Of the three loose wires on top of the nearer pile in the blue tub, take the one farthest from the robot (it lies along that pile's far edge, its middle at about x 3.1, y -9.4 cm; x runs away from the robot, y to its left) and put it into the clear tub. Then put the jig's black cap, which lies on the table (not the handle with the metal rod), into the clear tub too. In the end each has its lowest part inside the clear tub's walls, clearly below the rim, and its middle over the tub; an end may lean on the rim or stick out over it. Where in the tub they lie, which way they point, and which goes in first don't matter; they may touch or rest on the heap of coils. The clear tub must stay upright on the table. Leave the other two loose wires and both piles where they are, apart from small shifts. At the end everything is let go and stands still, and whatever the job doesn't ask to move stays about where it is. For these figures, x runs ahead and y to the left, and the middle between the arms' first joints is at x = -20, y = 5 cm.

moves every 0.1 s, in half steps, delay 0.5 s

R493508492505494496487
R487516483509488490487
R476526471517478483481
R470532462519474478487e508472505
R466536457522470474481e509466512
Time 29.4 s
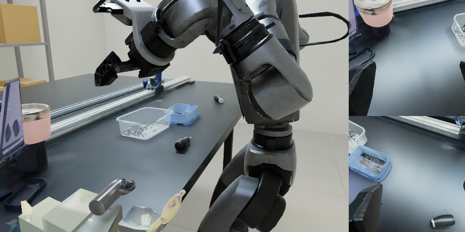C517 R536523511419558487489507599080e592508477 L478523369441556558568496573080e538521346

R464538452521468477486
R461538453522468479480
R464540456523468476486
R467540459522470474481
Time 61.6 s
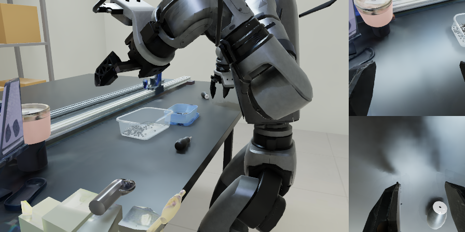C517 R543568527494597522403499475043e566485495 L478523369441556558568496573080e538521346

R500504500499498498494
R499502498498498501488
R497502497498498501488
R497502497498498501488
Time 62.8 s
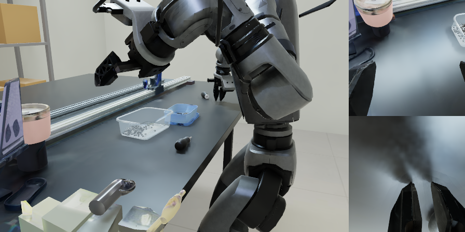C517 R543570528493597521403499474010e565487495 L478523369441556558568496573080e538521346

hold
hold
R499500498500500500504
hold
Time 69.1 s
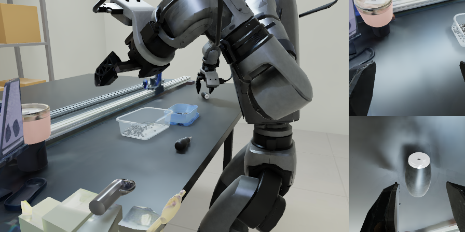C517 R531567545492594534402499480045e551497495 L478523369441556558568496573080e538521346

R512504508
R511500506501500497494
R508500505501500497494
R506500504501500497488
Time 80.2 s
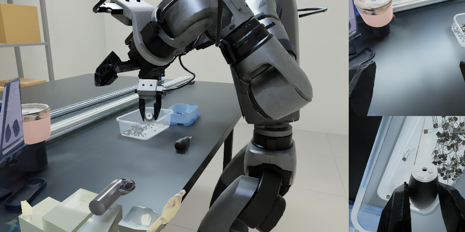C517 R483566444496599489400497503027e520505474 L478523369441556558568496573080e538521346

R491488482493496505500
R490486480494496507500
R490486480494496507500
R493486481495496504500
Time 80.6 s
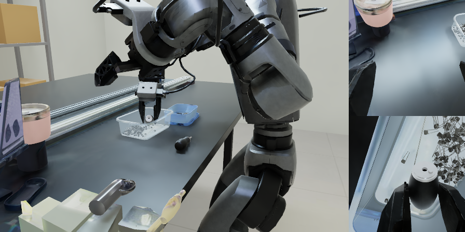C517 R483567444496599489400496503027e520506473 L478523369441556558568496573080e538521346

R493486481493496505500
R493486481493496505500
R490486480494496507500
R492486479494496507500
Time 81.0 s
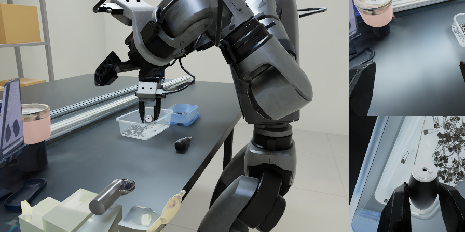C517 R483567444496599489400496503027e520506473 L478523369441556558568496573080e538521346

R492486479493496505500
R490486480493496505500
R491486482495498504500
R491486482495498504500
R490486480494498507500
R490486480494496507500
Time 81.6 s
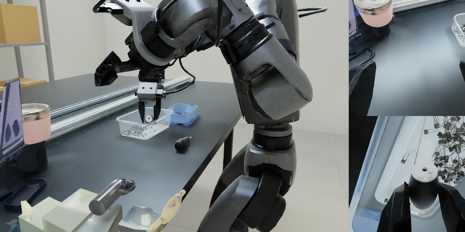C517 R483567444496599489400496503027e520506473 L478523369441556558568496573080e538521346

R490486480494496507500
R491486482493496505500
R491486482493496505500
R491486482493496505500
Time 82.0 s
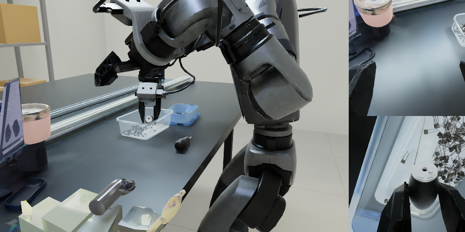C517 R483567444496599489400496503027e520506473 L478523369441556558568496573080e538521346

R491486482495498504500
R491486482496498506500
R491486482494498507500
R490484480494496507500
R490484480493496505500
R490486480493496505514
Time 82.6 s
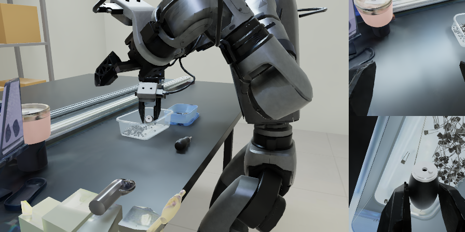C517 R483567444496599489400496503027e520506473 L478523369441556558568496573080e538521346

R490486480493496505513
R490486480494496507508
R490484480494496507500
R492484479493496505500
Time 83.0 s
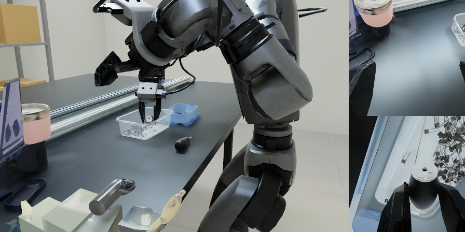C517 R483567444496599489400496504027e520506473 L478523369441556558568496573080e538521346

R491486482493496505500
R492460484493496505500
R492436486494498507500
R495402482493496505500
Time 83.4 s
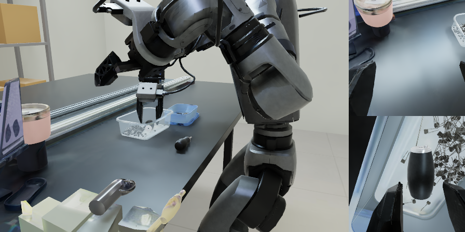C517 R483567444496599489400496503039e520506473 L478523369441556558568496573080e538521346

R499384481493496505500
R501390480493496503500
R503408480493496503500
R501442480493496503500
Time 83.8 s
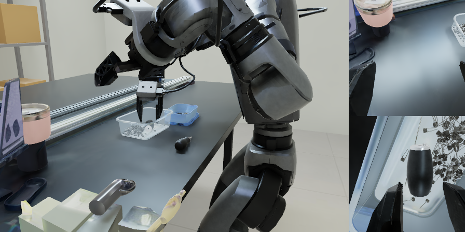C517 R482564446495599490400495503039e520503474 L478523369441556558568496573080e538521346

R499466481493496503500
R497482482493496505500
R494484483493496505500
R494484483494496507500
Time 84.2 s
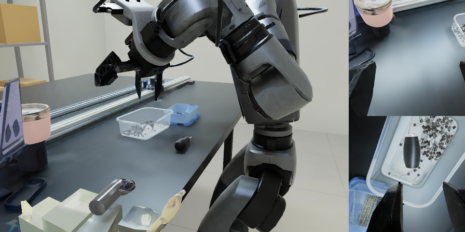C517 R482547446495599490400496504039e519496477 L478523369441556558568496573080e538521346

R494484483494496507500
R494484483494496507500
R494484483493496505500
R494484483495496504500
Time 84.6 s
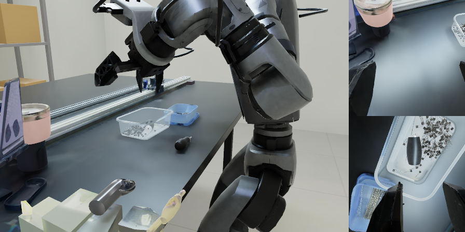C517 R483545446496599489400497504039e518493477 L478523369441556558568496573080e538521346

R494484483495496504500
R494484483496496506500
R494486485494496507500
R494486483494496507500
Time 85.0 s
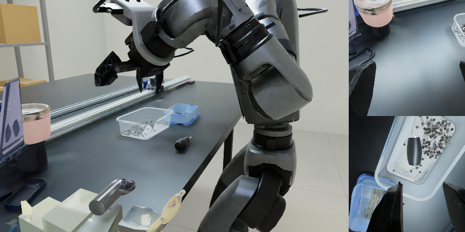C517 R483545445496599489400496504039e518493478 L478523369441556558568496573080e538521346

R494486483494494507500
R494486483493494505500
R494486483495496504500
R494486485495496504500
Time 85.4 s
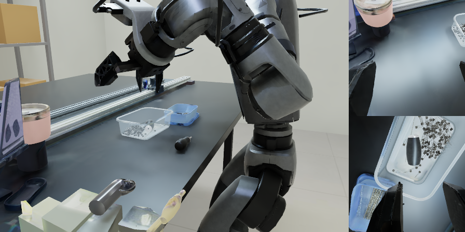C517 R483545446496599489400496504039e518493477 L478523369441556558568496573080e538521346

R494486485496496506500
R494484483494496507500
R494484483494496507500
R494484485496496506500
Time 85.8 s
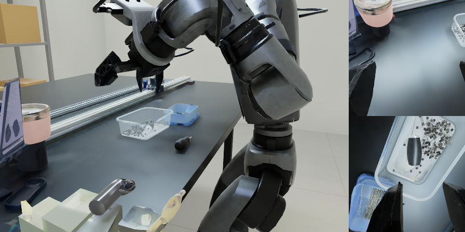C517 R483545445496599489400496503039e518493478 L478523369441556558568496573080e538521346

R494486485496496506500
R494486485496496506500
R494484483494496507500
R494486483495496504500
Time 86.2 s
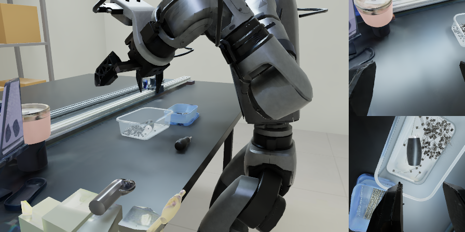C517 R483545445496599489400497503039e518493477 L478523369441556558568496573080e538521346

R494486485495496504500
R494486485496496506500
R494484483494496507500
R494484485494496507500
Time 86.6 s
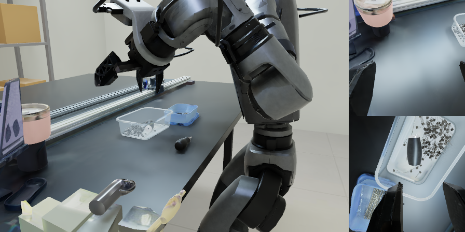C517 R483545445496599489400497503039e518493477 L478523369441556558568496573080e538521346

R494484485496496506500
R494486483496496506500
R494486483493496505500
R494486483494494507500
R494484483494494507500
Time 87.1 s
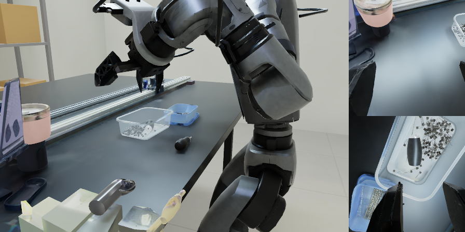C517 R483545445496599489400497504039e518493477 L478523369441556558568496573080e538521346

R494484485496496506500
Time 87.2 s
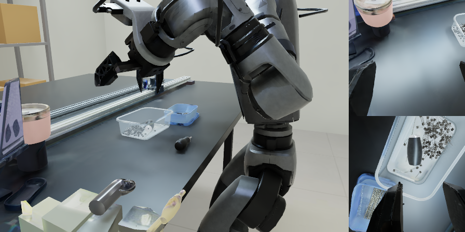C517 R483545446496599489400497503039e518493478 L478523369441556558568496573080e538521346

done
